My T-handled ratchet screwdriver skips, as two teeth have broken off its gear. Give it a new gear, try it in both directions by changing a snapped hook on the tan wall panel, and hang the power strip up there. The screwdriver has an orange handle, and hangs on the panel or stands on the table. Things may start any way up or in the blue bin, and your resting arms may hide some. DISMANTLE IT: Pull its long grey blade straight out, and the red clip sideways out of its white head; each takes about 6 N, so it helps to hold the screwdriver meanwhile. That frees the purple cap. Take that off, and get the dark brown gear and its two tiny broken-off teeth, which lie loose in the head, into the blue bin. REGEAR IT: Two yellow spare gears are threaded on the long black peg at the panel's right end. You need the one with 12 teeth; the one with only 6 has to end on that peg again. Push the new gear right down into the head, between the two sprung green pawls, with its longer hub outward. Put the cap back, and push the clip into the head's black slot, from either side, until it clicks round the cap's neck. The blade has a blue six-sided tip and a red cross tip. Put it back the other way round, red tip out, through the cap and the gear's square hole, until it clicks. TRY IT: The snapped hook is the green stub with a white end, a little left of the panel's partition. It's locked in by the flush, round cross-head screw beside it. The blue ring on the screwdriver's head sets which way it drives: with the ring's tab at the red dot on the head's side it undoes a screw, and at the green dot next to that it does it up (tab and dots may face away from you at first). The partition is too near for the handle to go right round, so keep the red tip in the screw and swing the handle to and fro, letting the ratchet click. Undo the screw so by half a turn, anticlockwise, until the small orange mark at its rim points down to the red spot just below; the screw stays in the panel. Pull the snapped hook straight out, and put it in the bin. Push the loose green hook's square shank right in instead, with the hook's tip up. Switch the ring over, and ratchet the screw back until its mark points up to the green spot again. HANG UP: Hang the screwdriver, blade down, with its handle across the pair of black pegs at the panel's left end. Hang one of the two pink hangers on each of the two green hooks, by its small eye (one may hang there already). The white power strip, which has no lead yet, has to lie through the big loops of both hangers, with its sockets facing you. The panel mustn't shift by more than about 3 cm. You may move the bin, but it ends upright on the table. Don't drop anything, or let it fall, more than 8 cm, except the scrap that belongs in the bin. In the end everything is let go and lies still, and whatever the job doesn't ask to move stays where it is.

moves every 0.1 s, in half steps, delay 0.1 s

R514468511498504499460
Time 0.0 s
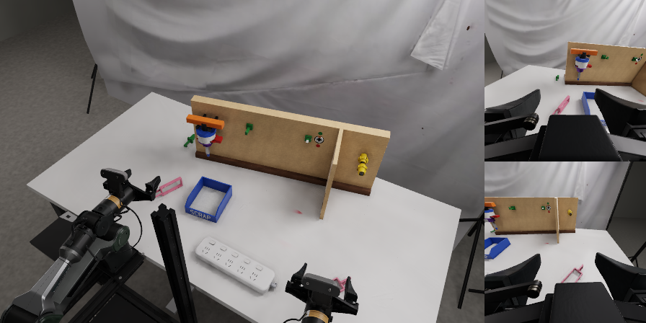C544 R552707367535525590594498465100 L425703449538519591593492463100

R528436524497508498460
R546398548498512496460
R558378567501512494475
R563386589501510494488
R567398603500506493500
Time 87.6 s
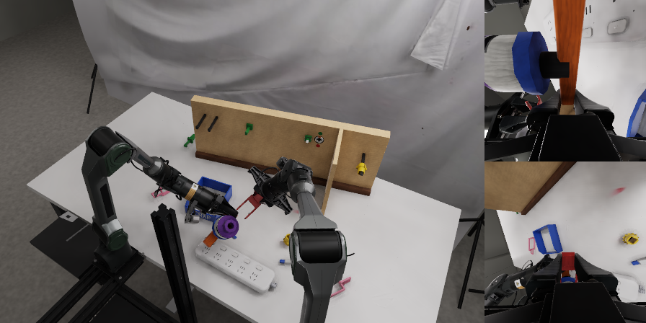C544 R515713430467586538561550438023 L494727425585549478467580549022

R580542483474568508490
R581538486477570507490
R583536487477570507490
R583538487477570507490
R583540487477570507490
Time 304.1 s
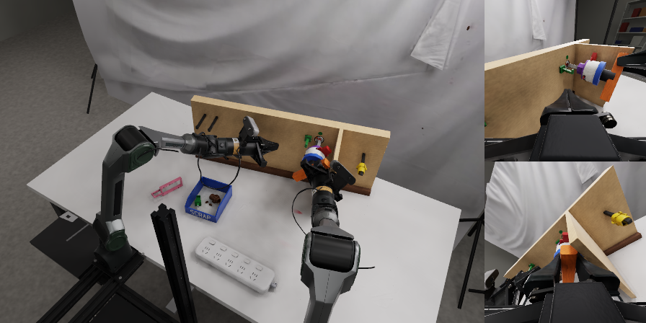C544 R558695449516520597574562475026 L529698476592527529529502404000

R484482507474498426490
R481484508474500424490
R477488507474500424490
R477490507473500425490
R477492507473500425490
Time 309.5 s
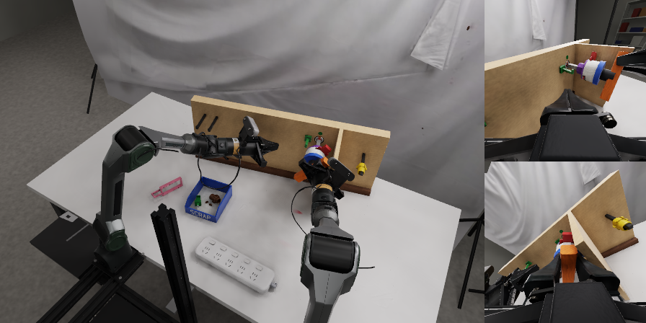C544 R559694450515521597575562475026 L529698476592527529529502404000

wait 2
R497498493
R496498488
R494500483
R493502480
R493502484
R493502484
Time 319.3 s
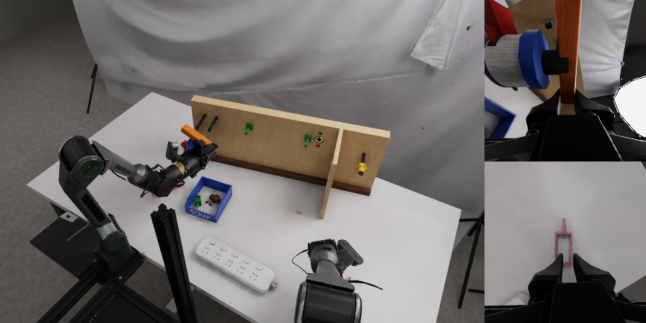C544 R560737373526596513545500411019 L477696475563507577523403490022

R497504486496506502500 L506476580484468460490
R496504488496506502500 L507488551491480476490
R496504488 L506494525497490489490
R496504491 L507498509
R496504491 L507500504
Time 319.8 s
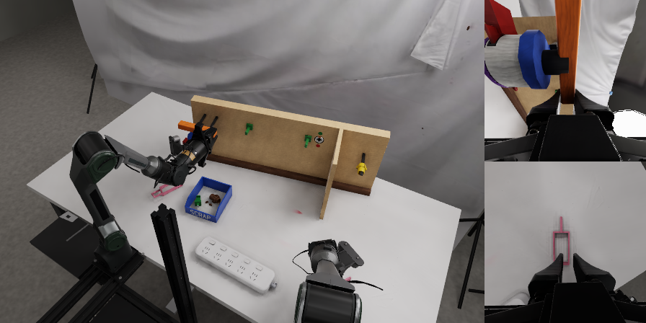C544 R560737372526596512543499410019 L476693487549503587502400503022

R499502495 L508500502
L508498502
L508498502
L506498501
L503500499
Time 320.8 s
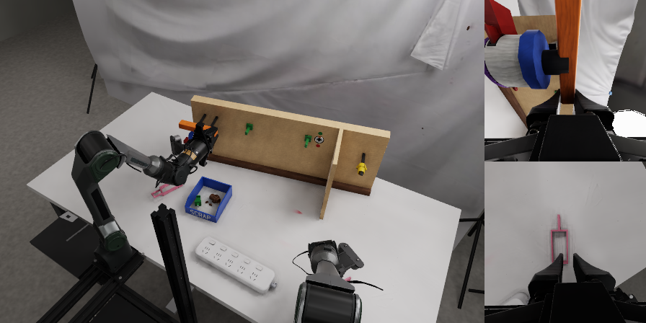C544 R560737371525596511542499409019 L477693487549502587502400501022

hold
L505504515
L512506531
L516502543
L515498544
L513500533
L509502531
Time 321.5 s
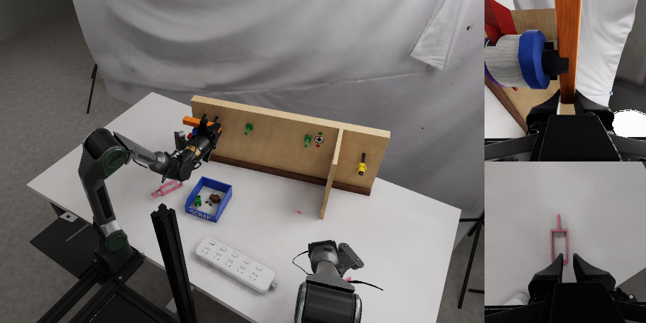C544 R560737371525596511542499409019 L480693494549501587503400500022

L507504527
L506504525
L505502522
L505502519
L503508514
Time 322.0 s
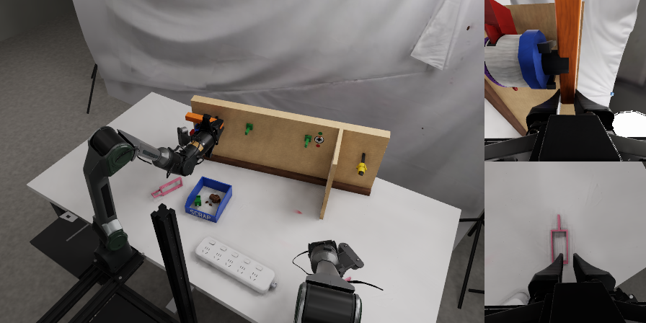C544 R560737371525596511542499409019 L481693499549501587503400500022

L502514508
L500516504
L498508503
hold
hold
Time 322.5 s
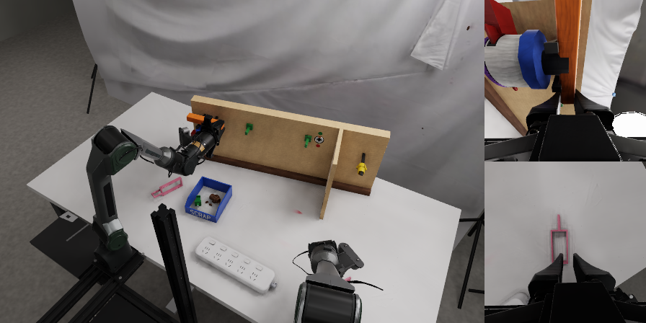C544 R560737371525596511542499409019 L482695499550502587503400501022

hold
hold
hold
hold
hold
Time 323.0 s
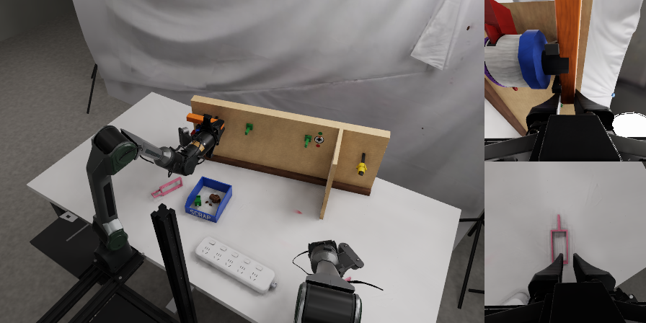C544 R560737371525596511542499409019 L481695500549502587502400501022

L500502500501500503516
L500500500501500503516
L500502500499500502512
L501506498
L501506498
L501506498
L488510474
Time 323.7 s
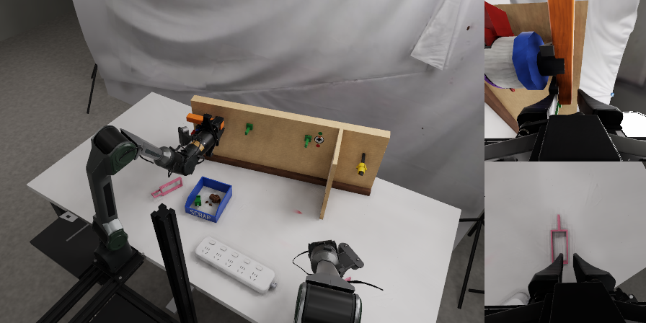C544 R560737371525596511542499409019 L481694500549501587503400500036

L475510452
L459512436
L455510431496498502500
L431518456485486505496
L409528480474476508500
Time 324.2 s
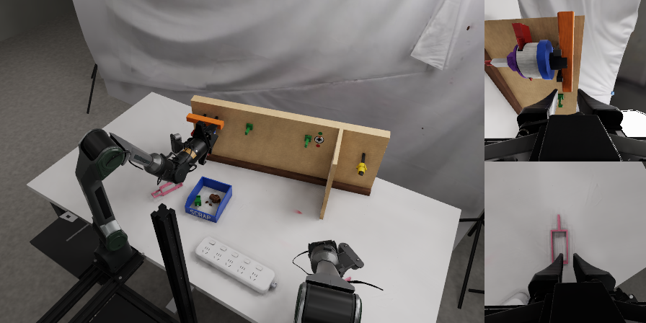C544 R560737371525596511542499409019 L474695489548504587504400502035

L394552495455472506500
L386574495440472503500
L393590492430476496500
L405596487429480490500
L418598481429482483500
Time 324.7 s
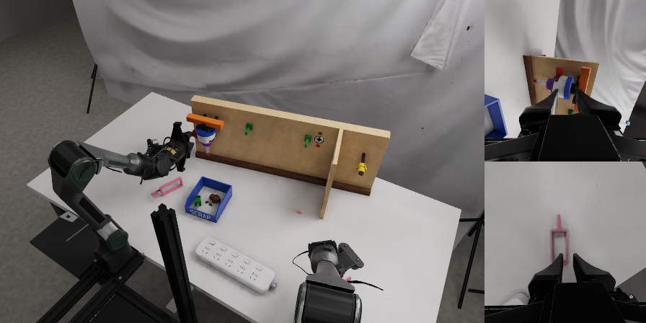C544 R560737371525596511542499409019 L452705488532536588499408538033

L426596476430482477500
L430590465430478472500
L432584457432476473500
L437574446434476474500
L438566440435474473500
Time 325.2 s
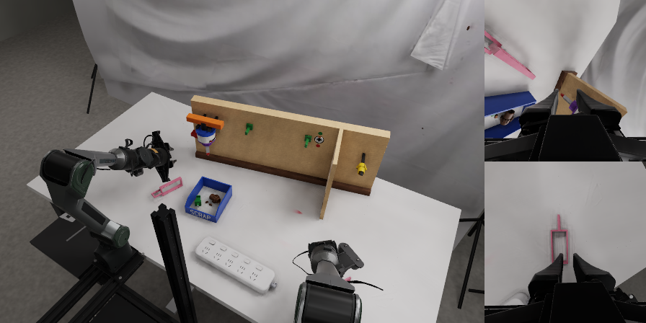C544 R560737371525596511542499409019 L436722482527568568476436573033

L450556435435472468500
L460550434437470465500
L484544449443472459500
L504540463447474452500
L517530483459480452500
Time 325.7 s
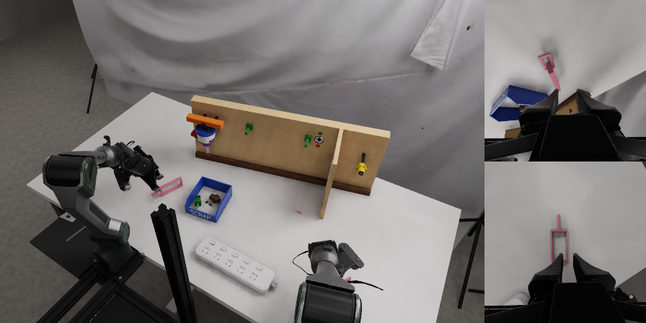C544 R560737371525596511542499409019 L428731471534583544449477583033

L525522494467484454500
L523512497481490470500
L516508496488496481500
L512506496493498491500
L510506495494500494500
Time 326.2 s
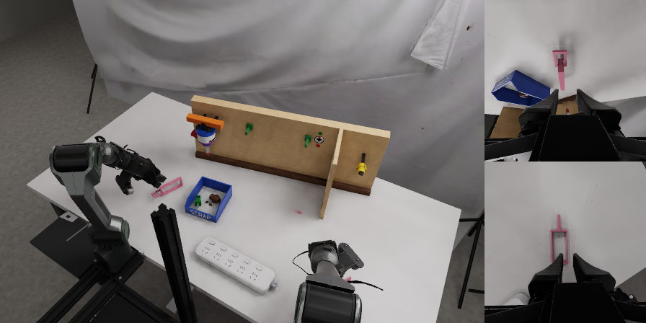C544 R560737371525596511542499409019 L430733471545581538441495581033

L509506493494500494500
L506506494494500494500
L508504495496500495500
L505502496
hold
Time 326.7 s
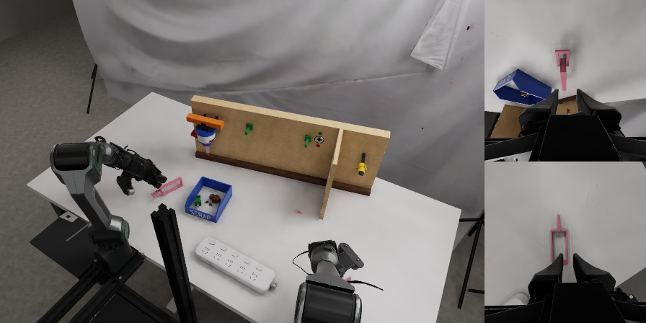C544 R560737371525596511542499409019 L431733471547580537441498580033

hold
hold
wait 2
L512522503497500501500
L526540507
L531554514
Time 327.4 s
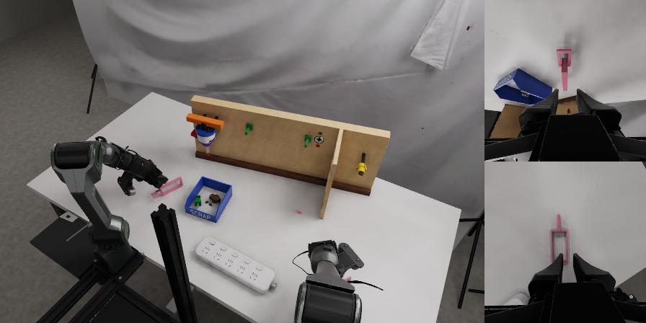C544 R560737371525596511542499409019 L433736471549580534441501581033

L530558520
L515540518
L505520510
L498506503
L497504501
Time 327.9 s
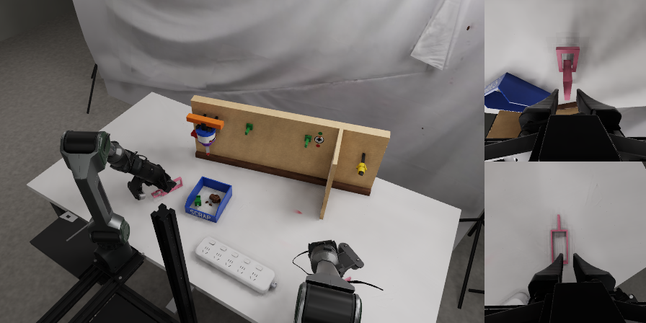C544 R560737371525596511542499409019 L437743474548580535441500581033

L496504500
L496504500
L497502501
L498502499
hold
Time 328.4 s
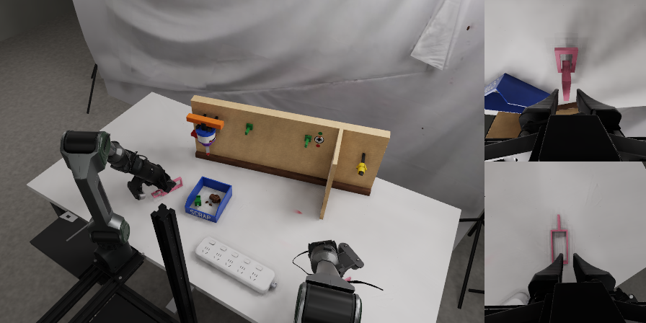C544 R560737371525596511542499409019 L437743474547581536441499580033

hold
hold
hold
L500500500499500502467
L500500500500500500467
L500500500500500500482
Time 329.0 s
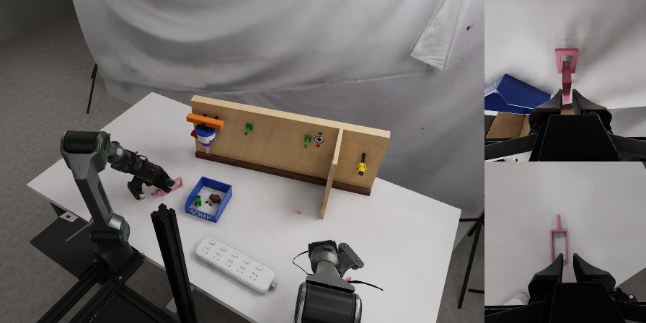C544 R560737371525596511542499409019 L437743474547581535440499580011

L500500500500502500489
L500500500500500500489
L500500500500500500489
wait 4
L500466500
L501434498
L508414484503516507490
L516412465505534510490
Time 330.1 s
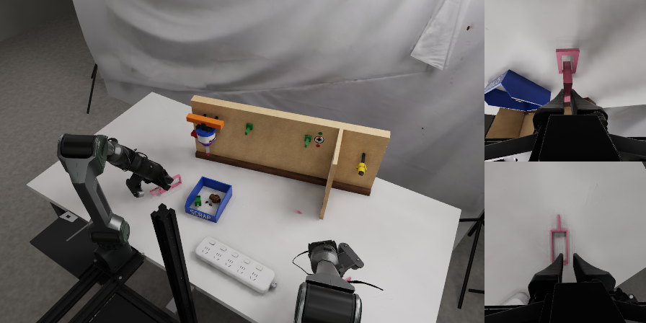C544 R560737371525596511542499409019 L436738473546582535441498581011

L511428443505550522490
L503442429507558532490
L492458439510560541490
L485470451513560545490
L486478473515558544490
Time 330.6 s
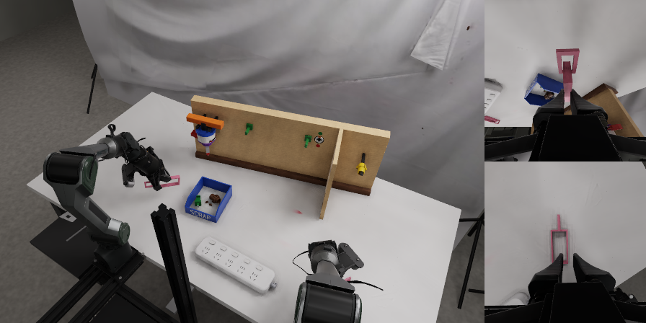C544 R560737371525596511542499409019 L436726462538590523480484597011

L489482487517558545490
L496482500520558545490
L500482507523558544490
L507484516525558543490
L511486521526558541490
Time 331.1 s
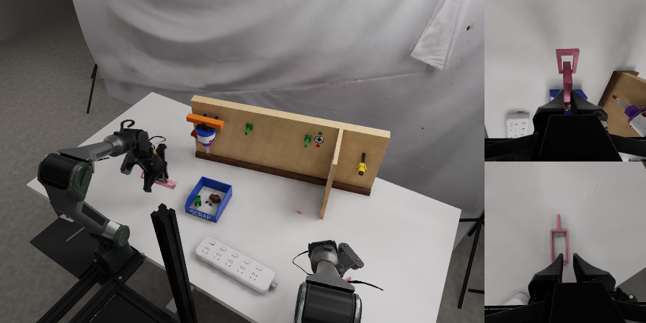C544 R560737371525596511542499409019 L435723461518596522530473592011

L520486528527558540490
L531482535528558538490
L545476538531560535490
L552470541534562532490
L565466539535562531490
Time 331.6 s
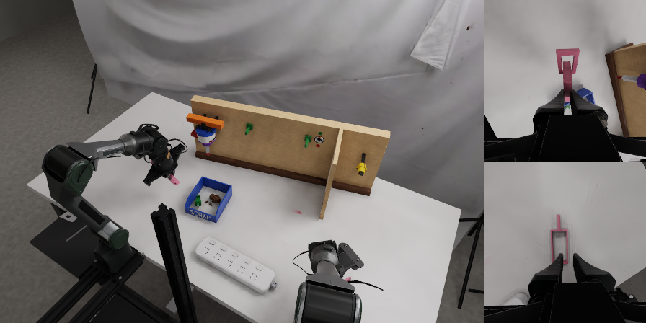C544 R560737371525596511542499409019 L441721466504594535571473565011

L576462536538562530490
L589460535540562526490
L598458535541562525490
L608460537544562524490
L616462539545560522490
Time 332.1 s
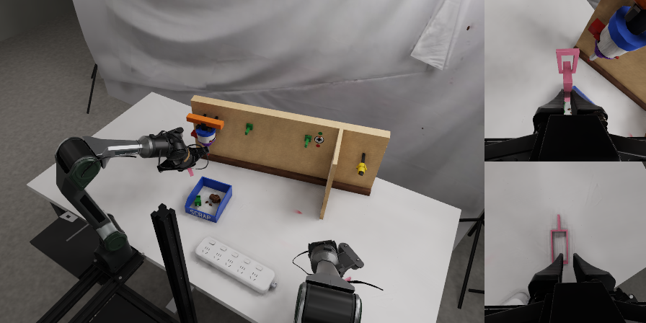C544 R560737371525596511542499409019 L458714473505583556596481520011

L629470545547560519490
L642476548548560517490
L654492539545560515490
L661504527541560513490
L634506529530548509490
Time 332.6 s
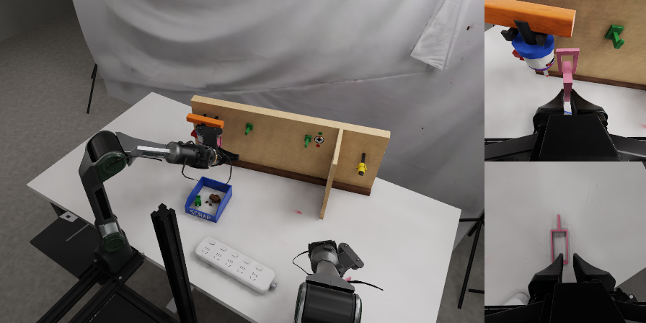C544 R560737371525596511542499409019 L486714482521565573597497474011

L603502538520534502490
L559492531510518499490
L526488518507506497490
L508486510
L505486508
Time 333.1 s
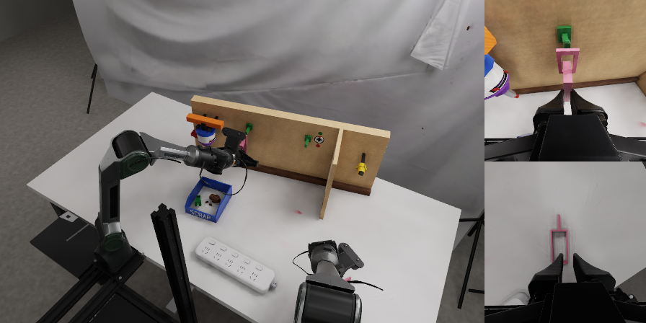C544 R560737371525596511542499409019 L499716485532560573591502459011

L506488506
L504488505
L502490504
L501492503
L501494503
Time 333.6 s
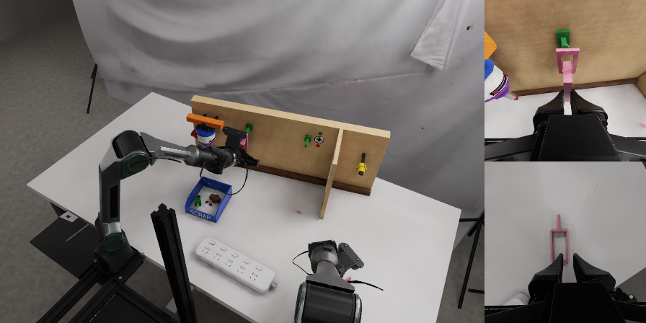C544 R560737371525596511542499409019 L500715486532560574591501459011

L499496502
hold
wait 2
L501498517499502502490
L504498528497504501490
L506500525
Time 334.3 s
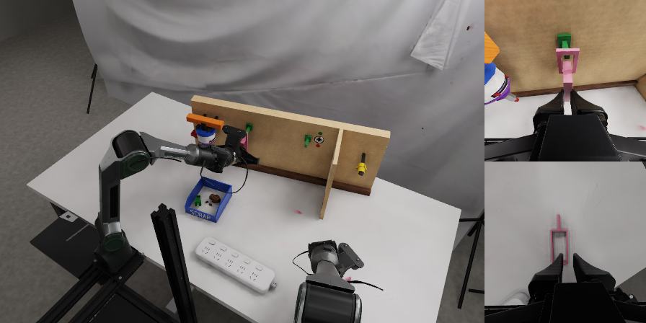C544 R560737371525596511542499409019 L500713489532559574591501459011

L511508521497504501490
L513512517
L515510518
L512510523
L509514520
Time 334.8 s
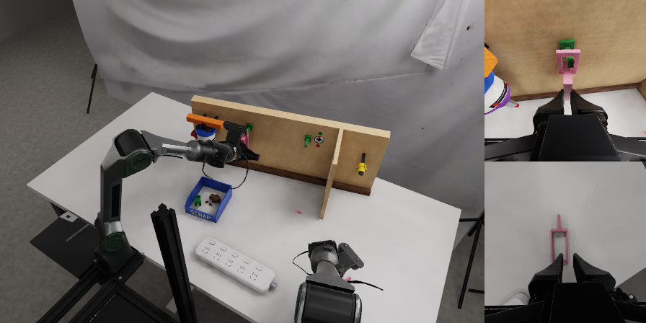C544 R560737371525596511542499409019 L501714491532560573591501459011

L507518520
L503522507
L503518502
L503514499
L501512498
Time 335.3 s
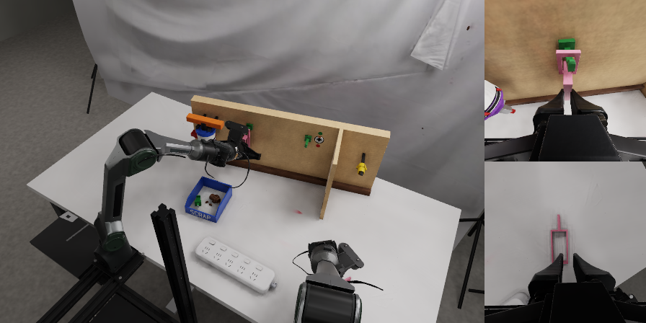C544 R560737371525596511542499409019 L502715494533559574591501458011

L500512496
L500512496
L499510497
L499508497
L501504498
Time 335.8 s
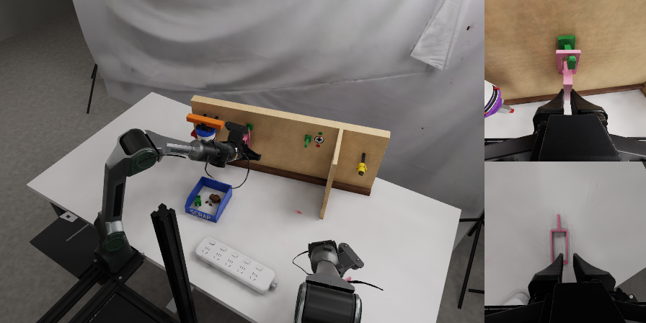C544 R560737371525596511542499409019 L502717493533560573591501458011

hold
hold
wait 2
L501500498500500500521
L500500500500500500521
L500500500500500500516
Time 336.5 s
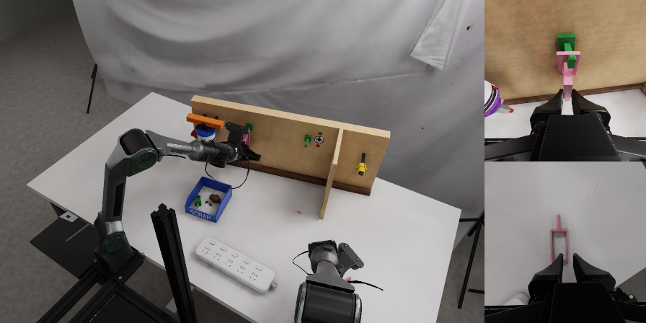C544 R560737371525596511542499409019 L502717493533560573591501458023

hold
hold
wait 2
R508522502
R517542506
R521562508
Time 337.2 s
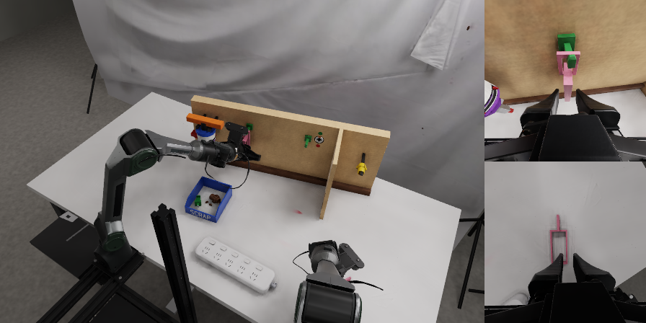C544 R561739371525596510541499409019 L502717493533560573591501458031

R521570508
R513550505
R505528503
R501512498
R499508495
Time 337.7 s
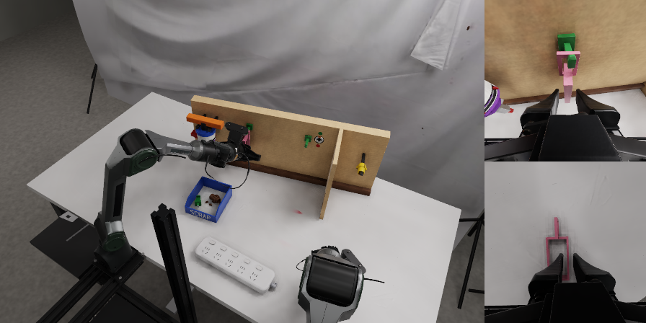C544 R564747373526596511541499409019 L502717493533560573591501458031

R497508493
R497508493
R498508496
R499504497
hold
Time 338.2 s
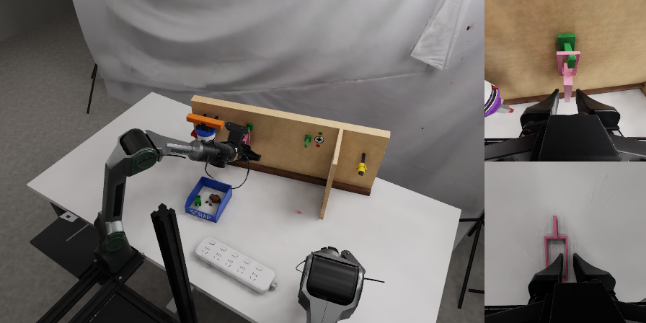C544 R564748372525596510542498409019 L502717493533560573591501458031

hold
hold
hold
R500500500502500501482
R500500500502500501482
hold
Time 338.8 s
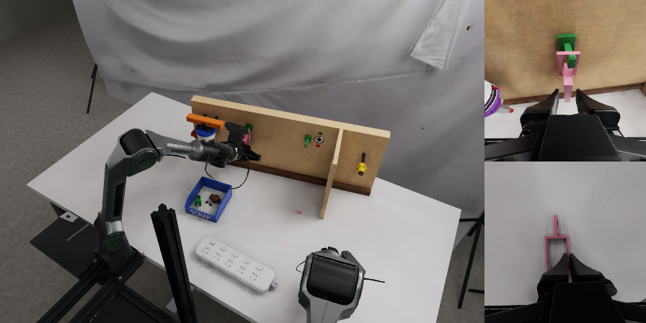C544 R564748372525596510541499409003 L502717493533560573591501458031

hold
hold
hold
hold
hold
hold
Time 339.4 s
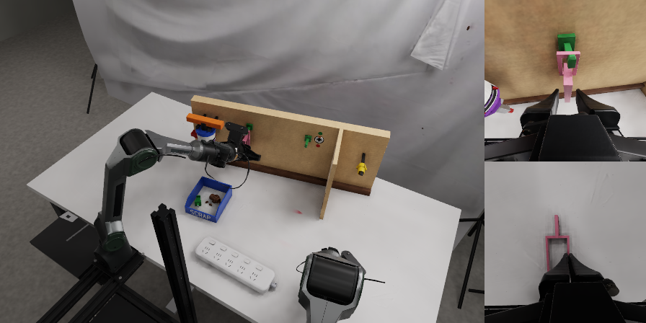C544 R564748372525596511542499409003 L502717493533560573591501458032

hold
R499468502 L491486480
R499438502 L481472461
R508424530507488492499 L491468441495508497500
R516422559514476488499 L506470431492516493500
R520432596527462479499 L539494423484532488500
R519438623536450475499 L568514415478546482500
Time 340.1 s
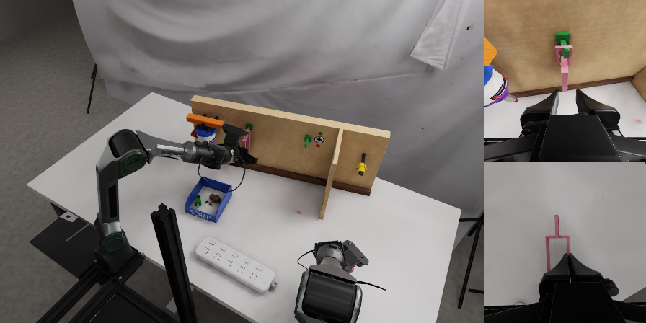C544 R565737378527594519550503413003 L501714483539562568588498452032

R513438638540444473499 L584518403475556476500
R507434644542438469499 L586512395475558471500
R494430639540438468499 L579498391476558467500
R484428635540438468499 L572488392476556462500
R471424630539438470499 L563474391478554459500
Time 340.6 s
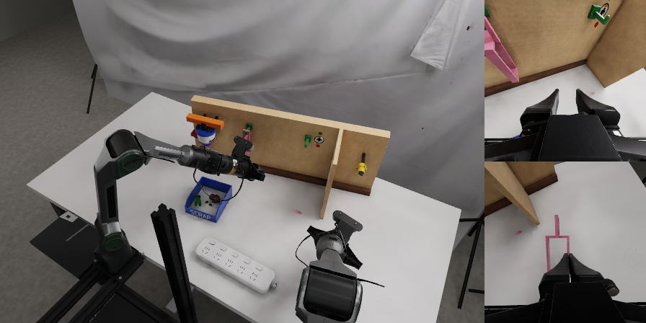C544 R566726403529579554580511441003 L518718462571561533559473424032

R463422625539438470499 L557462394480552455500
R449420616539438470499 L545450398481548454500
R441418609539438470499 L536440401482548452500
R431416599539438470499 L523436416484540453500
R425416590541438471499 L514436427486534457500
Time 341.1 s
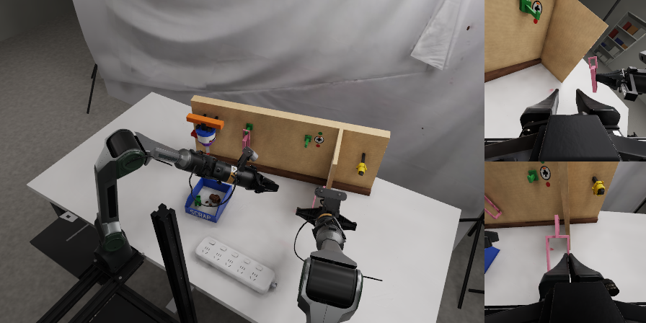C544 R558713425513558581598505480003 L527709441593538498518449416032

R423422575538442472499 L507456457491520472500
R425430562536448475499 L504476481496510484500
R448450541524466484499 L502490497497502493500
R471470525512480491499 L501496503
R486482515508490495499 L501496503
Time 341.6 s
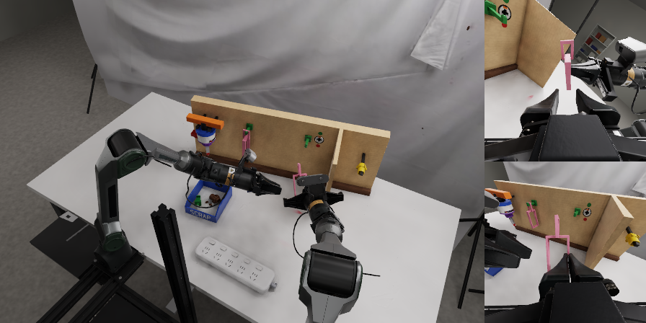C544 R547703435495541591599492510003 L528704436596527488505445416032

R491488511504494498499 L501496503
R493486512 L500496500
R494488510
R495490509
R497494505
